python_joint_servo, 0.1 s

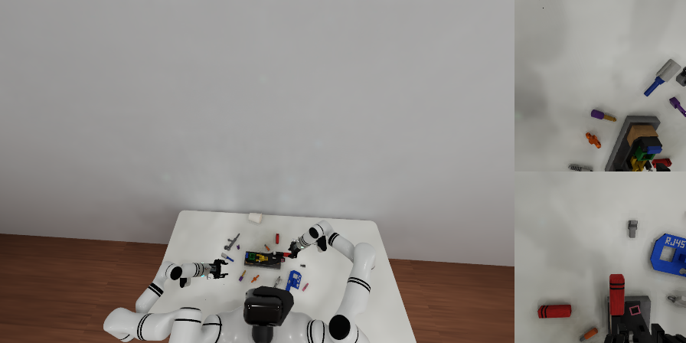R joints 66 72 -151 -69 107 59 -231, 381 -144 158, 3 28 -96, -100 8 0, 30. L joints 1 -68 105 112 -90 -56 -112, 272 204 183, 23 -62 -75, 97 12 19, 43. Camera -51 22 1338, 66 3 -75, 4 -100 0
right.servo_j([1.145, 1.253, -2.644, -1.212, 1.863, 1.022, -4.031])
right.gripper.move(0.030)
left.servo_j([0.017, -1.186, 1.839, 1.958, -1.567, -0.978, -1.961])
left.gripper.move(0.043)

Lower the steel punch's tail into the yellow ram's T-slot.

right.servo_j([1.138, 1.252, -2.704, -1.237, 1.799, 1.006, -3.985])
right.gripper.move(0.031)
left.gripper.move(0.044)
